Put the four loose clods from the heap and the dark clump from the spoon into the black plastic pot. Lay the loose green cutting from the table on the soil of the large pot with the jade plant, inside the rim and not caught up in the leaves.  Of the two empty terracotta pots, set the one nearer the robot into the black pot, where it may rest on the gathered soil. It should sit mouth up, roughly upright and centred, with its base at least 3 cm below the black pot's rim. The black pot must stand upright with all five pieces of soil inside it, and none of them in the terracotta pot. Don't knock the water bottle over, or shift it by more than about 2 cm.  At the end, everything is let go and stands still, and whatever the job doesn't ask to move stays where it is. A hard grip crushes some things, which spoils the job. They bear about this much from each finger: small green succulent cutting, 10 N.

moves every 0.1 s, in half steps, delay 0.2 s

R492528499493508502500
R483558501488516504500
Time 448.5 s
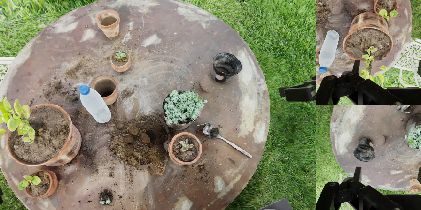C565 R583615318485588546405500468089e618572172 L411616254484588545407501464089e478573120

R475576500484520505500
R470588503482524504460
R468592506481526506460
R470592509481528506461
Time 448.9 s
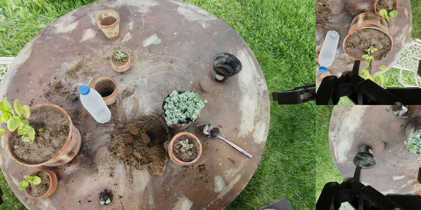C565 R581622316486590541404497473088e617570173 L411616254484588545407501464089e478573120

R471594511482530504471
R471594511482530504480
R471594511482530503490
R471596511482532503500
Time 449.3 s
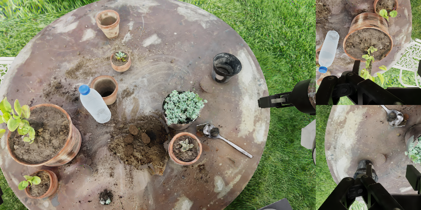C565 R576636316489594532401493486055e613564180 L411616254484588545407501464089e478573120

R473596512482532503500
R473596512482532503500
R471596511482532503500
R471598511483532501500
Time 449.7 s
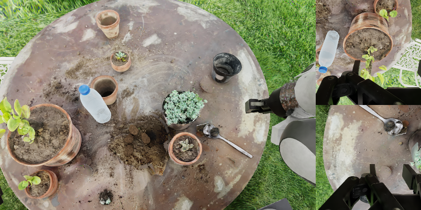C565 R572652316493597523400492503049e608555191 L411616254484588545407501464089e478573120

R469598511483530501500
R469598511483530501500
R467598512481532500500
R466594514482532498500
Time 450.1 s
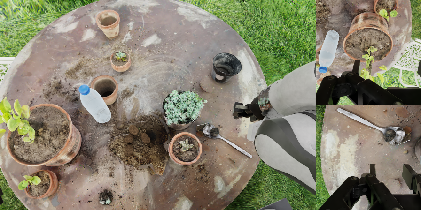C565 R568665315495599516402493516049e603550203 L411616254484588545407501464089e478573120

R462590519484532499500
R460584520484528499500
R462574519485526499500
R467562518490522499500
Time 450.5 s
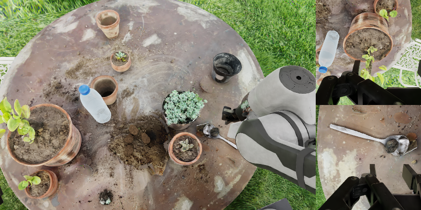C565 R565678315499600507405496531049e597546219 L411616254484588545407501464089e478573120

R472548520492518499500
R477538518496512499500
R481528519498508499500
R484522518
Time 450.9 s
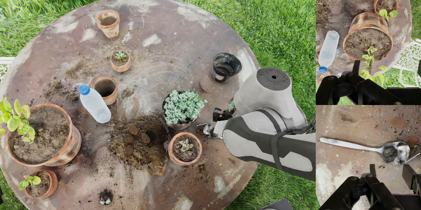C565 R561688315500600501409499541049e593545233 L411616254484588545407501464089e478573120

R486518516
R487516515
R487516515503504499500
R487516515
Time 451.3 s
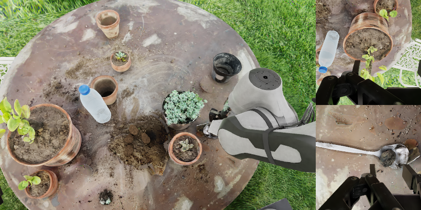C565 R559692315500600499409500543049e591545239 L411616254484588545407501464089e478573120

R491512514
R493506515
R496502513
R498498514
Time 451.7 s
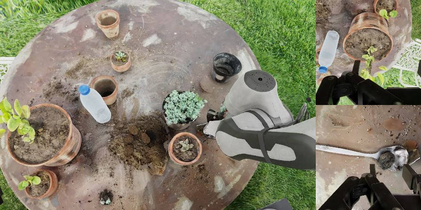C565 R558694315500600499410501543049e591546241 L411616254484588545407501464089e478573120

R498498514
R496498513
R496498511
R497500508
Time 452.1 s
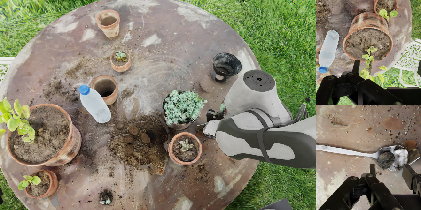C565 R557694316500600499410501544049e591546242 L411616254484588545407501464089e478573120

hold
hold
hold
hold
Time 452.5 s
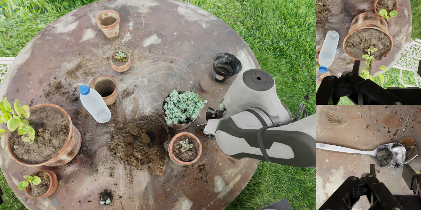C565 R557694317500600500410500544049e590546243 L411616254484588545407501464089e478573120

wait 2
R500524500500512500500
R500548500500526500500
R500568500498530499500
R501578496497530501500
R501574496497520501500
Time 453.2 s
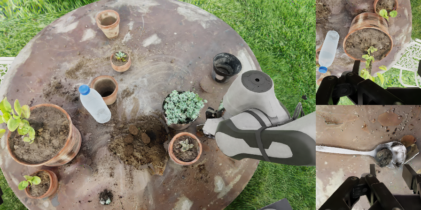C565 R557697318501600501413500550049e590547246 L411616254484588545407501464089e478573120

R500564500497512501500
R503548503497506501500
R503538505
R504524506500502500460
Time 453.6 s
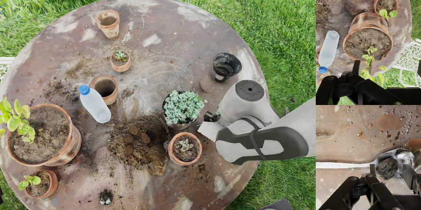C565 R557707317500600500419500558049e589550257 L411616254484588545407501464089e478573120

R504514506501502498460
R500500500500500500460
R500500500500500500464
R501500498500500500467
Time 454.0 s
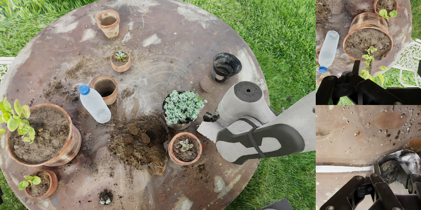C565 R556709318500600501419499559035e589551260 L411616254484588545407501464089e478573120

R501502498500500500467
R502458507503500499467
R506416515503498497490
R516392547508496494490
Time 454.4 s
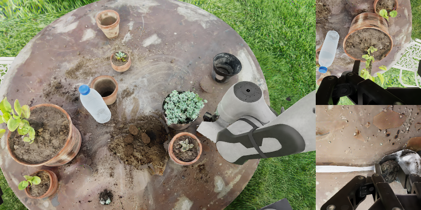C565 R556709318500600501419499559034e589551260 L411616254484588545407501464089e478573120

R531380573511494491490
R538396584512494489490
R540420583510494489490
R539440578506494487490
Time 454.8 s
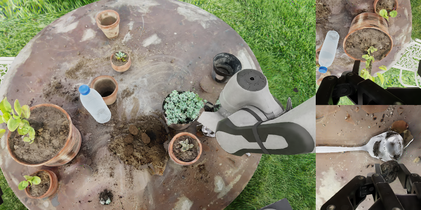C565 R556697327501600507419497559034e590548253 L411616254484588545407501464089e478573120

R539456578504494489490
R538462582504496489490
R535468585504496489490
R534476589504496489490
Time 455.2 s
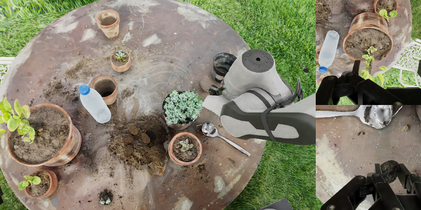C565 R561688340505599513417496556034e591548250 L411616254484588545407501464089e478573120

R533482591504496489490
R533484591504498489490
R533490593504498489490
R532492595506498489490
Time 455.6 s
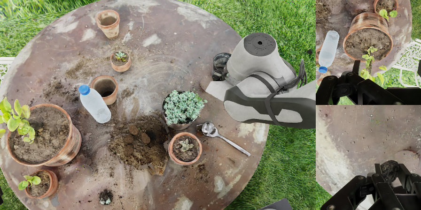C565 R564683353508598519416496554034e592549255 L411616254484588545407501464089e478573120

R532496595506498489490
R533500597504498489490
R531502597504498489490
R529504590504498489490
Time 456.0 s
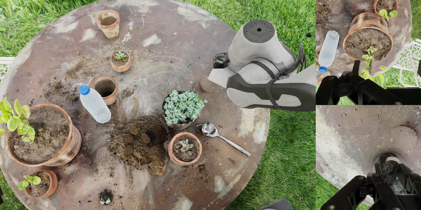C565 R569681369511596525415497552034e593552263 L411616254484588545407501464089e478573120

R525506571503500491490
R520508559501500492490
R518508548499500491490
R515508543499500491490
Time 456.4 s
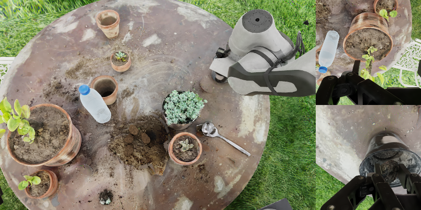C565 R572682380514595528414497551034e593556270 L411616254484588545407501464089e478573120

R516508535498500493490
R514506528498500493490
R513504523498500493490
R512502521498500493490
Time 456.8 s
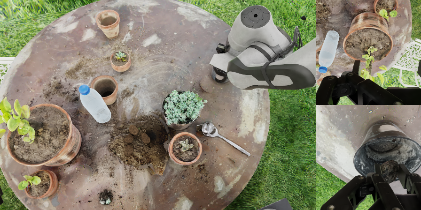C565 R573683386514595529414497551034e594558275 L411616254484588545407501464089e478573120

R512502521498500493490
R513502519498500493490
R512502515498500493490
R510500509496500492490
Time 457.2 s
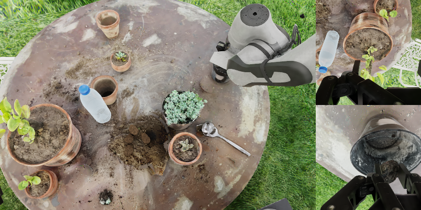C565 R574684389514594530414497551034e594559277 L411616254484588545407501464089e478573120

R509500505496500492490
R508498501496500492490
R509498499496500492490
R509496497496500492490
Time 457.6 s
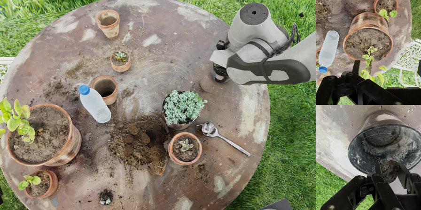C565 R574684391515594530414497551034e593560278 L411616254484588545407501464089e478573120

R509496497496500492490
R507496498
R504496499
hold
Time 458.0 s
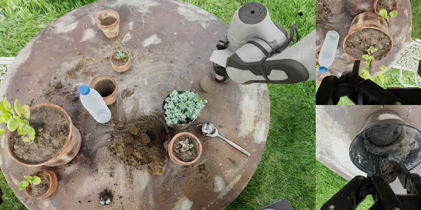C565 R575684391517594529414499551034e593561278 L411616254484588545407501464089e478573120

hold
hold
hold
hold
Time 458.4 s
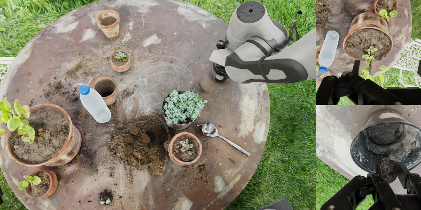C565 R575684391518594529414501551034e592561278 L411616254484588545407501464089e478573120

hold
R499530502
R501560504
R501580509
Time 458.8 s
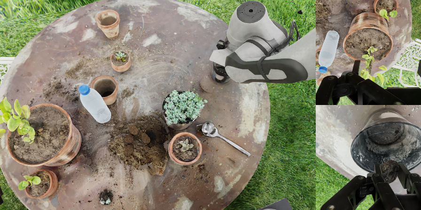C565 R575684391518594529414501551034e592561278 L411616254484588545407501464089e478573120

R498586514
R492584516505500504490
R490566518506502506490
R489548515506502506490
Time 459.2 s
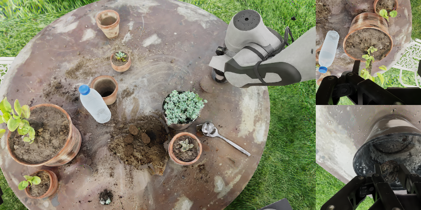C565 R577694390520594527413504550034e591564282 L411616254484588545407501464089e478573120

R489528515507502504514
R489512513507502504507
R489506513507502504507
R490504511506502506500
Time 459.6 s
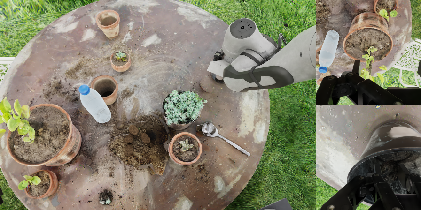C565 R577701390519594527413504550036e591568286 L411616254484588545407501464089e478573120

R491504510506502506500
R491504508506502506500
R492506506505502504500
R495506503
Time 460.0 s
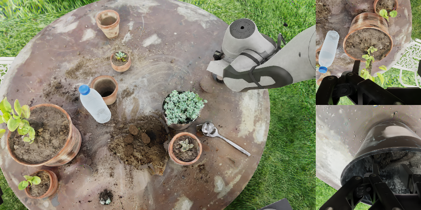C565 R576700392518594528413502550040e590568287 L411616254484588545407501464089e478573120

R496504499
hold
hold
hold
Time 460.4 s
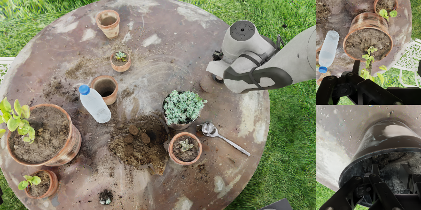C565 R575701392517594529414500551040e590569287 L411616254484588545407501464089e478573120

R501454498
R501412498
R492380487496494499540
R483364467491486497540
R460376430485478495540
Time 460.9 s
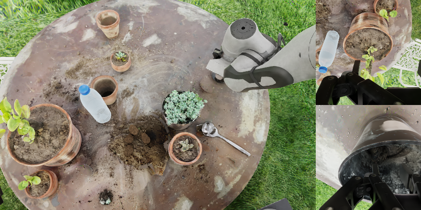C565 R575697394517593531414499551042e590567285 L411616254484588545407501464089e478573120

R443394399480472496537
R438422383478472495529
R440444381480474496521
R449456386482476496512
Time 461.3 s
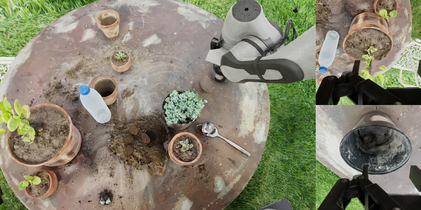C565 R567680390515594530409501542073e591559276 L411616254484588545407501464089e478573120

R452466391482478496500
R451468393482478496500
R448470395485478495500
R448470395485478495500
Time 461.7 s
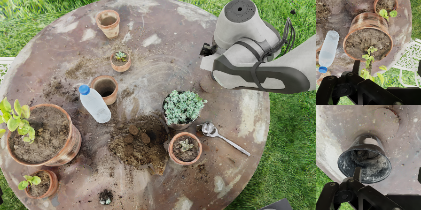C565 R557674377513595527405504532090e590554267 L411616254484588545407501464089e478573120

R446472394485478495500
R448474395484478497500
R448476396484476497500
R450478397485476495500
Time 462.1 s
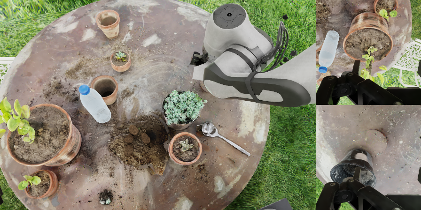C565 R547672366511596524403506522089e588551260 L411616254484588545407501464089e478573120

R452478398487476496500
R450480397487476496500
R450482397486476498500
R452484398487476496500
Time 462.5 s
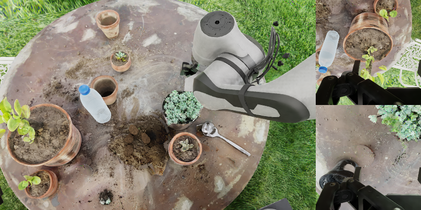C565 R537670355509597521401507511089e587549254 L411616254484588545407501464089e478573120

R451488400487476496500
R451490400487476496500
R451492400486478498500
R450494402486476498500
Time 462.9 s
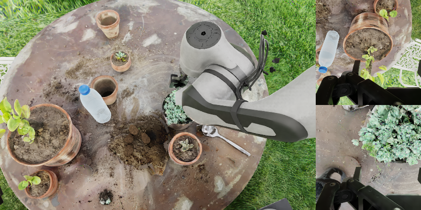C565 R527669344508598518400508500089e586548250 L411616254484588545407501464089e478573120

R452494402487476496500
R452496402487476496500
R452498402489476496500
R452500404488476498500
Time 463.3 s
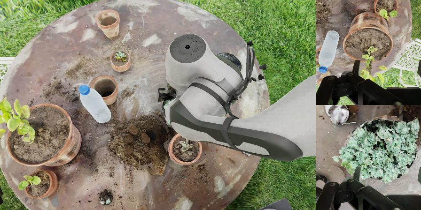C565 R517669332506599515401507489089e585548247 L411616254484588545407501464089e478573120

R453502405488476498500
R455504407488476498500
R453508407489476496500
R452510408489476496500
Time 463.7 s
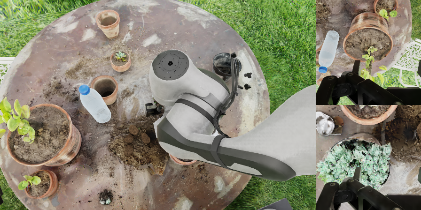C565 R507671321504599512403506478089e583547245 L411616254484588545407501464089e478573120

R450514410488476498500
R448520409486476498500
R447522413486476498500
R444526414487474500500
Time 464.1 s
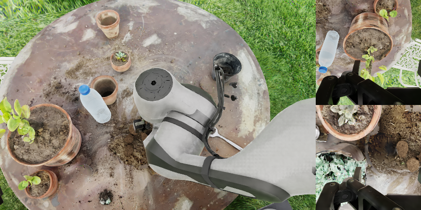C565 R498672308502599510406506467089e581548244 L411616254484588545407501464089e478573120

R439526417487474500500
R435526422487474502500
R431526422489476503500
R428528424488476504500
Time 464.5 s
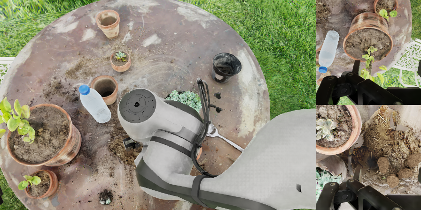C565 R491676297502600507410505458089e579548245 L411616254484588545407501464089e478573120

R428530426488476504500
R427530428491474503500
R429532428491474503500
R428530430491474503500
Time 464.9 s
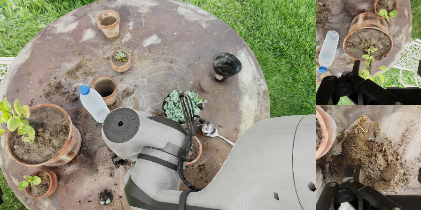C565 R482680286500600504414502449089e574550247 L411616254484588545407501464089e478573120

R427532428491474503500
R426530429492474504500
R426530429492474504500
R428530430492478504500
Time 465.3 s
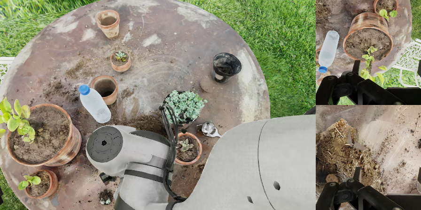C565 R473685276498600500421499439089e569553251 L411616254484588545407501464089e478573120

R431528433492482504500
R439526442493484502500
R447522451495488503500
R459514465496492501500
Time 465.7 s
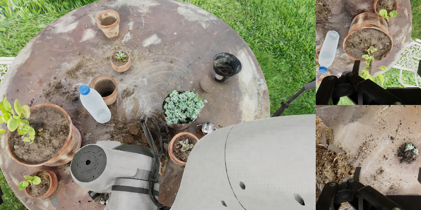C565 R463690265497600497428496430089e562558255 L411616254484588545407501464089e478573120

R464510474
R469508479
R474506483
R478506484
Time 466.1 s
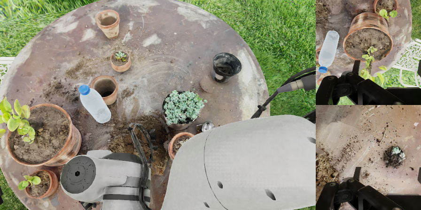C565 R459693260496600496431494428089e558560257 L411616254484588545407501464089e478573120

R480504485
R481504487
R481504487
R484502491
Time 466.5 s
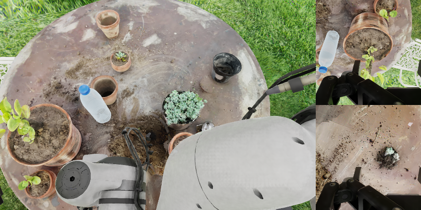C565 R456694257496600495431494428089e556562257 L411616254484588545407501464089e478573120

R487500494
R491498497
R494496500
R494496500
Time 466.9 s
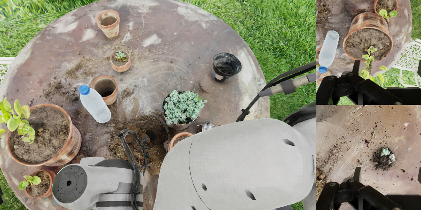C565 R455695256496600495431494428089e555563257 L411616254484588545407501464089e478573120

R496496501
hold
hold
R504500501
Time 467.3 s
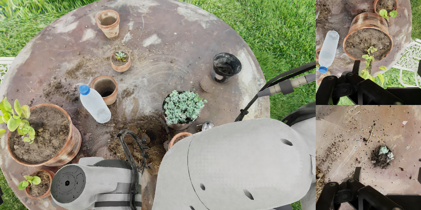C565 R453695256495600495431493428089e554563257 L411616254484588545407501464089e478573120

R506500502
R504500501
hold
hold
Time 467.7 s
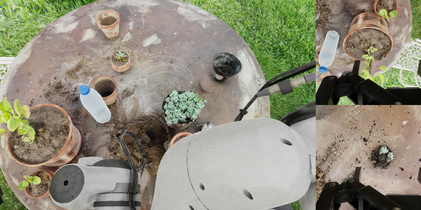C565 R454695256496600495431494428089e554564257 L411616254484588545407501464089e478573120

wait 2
R498528499505500497500
R494558498508500494500
R491570495509500492500
R488574492504500495500
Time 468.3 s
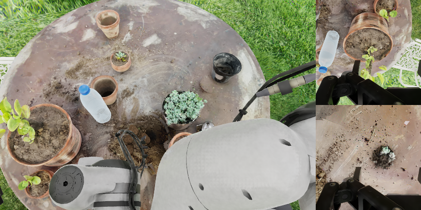C565 R454697257498600498431497428089e552565257 L411616254484588545407501464089e478573120

R487570496
R487558500
R487550502
R485538499
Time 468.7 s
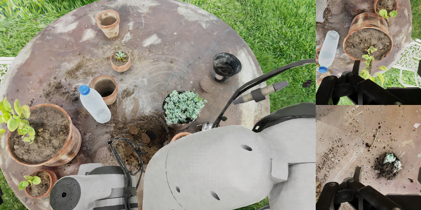C565 R454707256502600500431502427089e547570258 L411616254484588545407501464089e478573120

R484528497
R485516495
R487508496
R487504496500500506461
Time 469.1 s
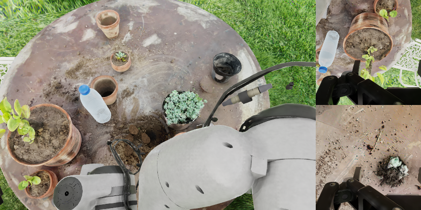C565 R454712256503600500431502428089e544573259 L411616254484588545407501464089e478573120

R489502496500500506461
R489502494500500506463
R489502494498502506473
R493502496499502504482
